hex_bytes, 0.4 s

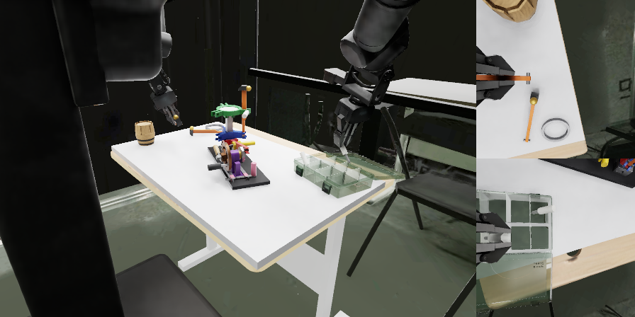R 290 289 798, -12 96 26, 89 -1 46, 14. L -243 317 1113, 26 92 30, 86 -36 36, 8. Camera 402, 0 40 92, 100 0 0

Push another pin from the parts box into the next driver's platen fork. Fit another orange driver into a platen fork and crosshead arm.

8018017FA800800800FFF7038A37036306325ACFFF
